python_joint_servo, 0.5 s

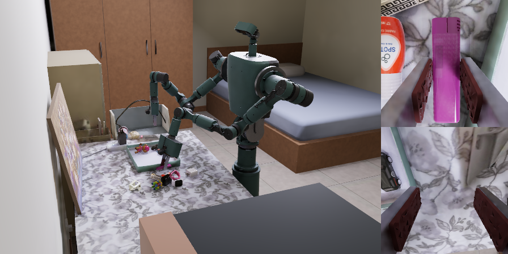R joints 141 -82 61 89 35 -129 -130, 420 -378 135, 0 -1 -100, -22 -98 1, 43. L joints -114 -128 140 -54 22 92 -72, 482 15 39, 33 9 -94, 24 -97 -1, 21. Camera 949 1675 872, -32 -88 -34, -94 35 0
right.servo_j([2.463, -1.426, 1.063, 1.553, 0.618, -2.247, -2.271])
right.gripper.move(0.043)
left.servo_j([-1.990, -2.237, 2.448, -0.938, 0.384, 1.610, -1.251])
left.gripper.move(0.021)

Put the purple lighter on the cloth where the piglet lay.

left.servo_j([-2.025, -2.214, 2.415, -0.991, 0.361, 1.660, -1.206])
left.gripper.move(0.004)
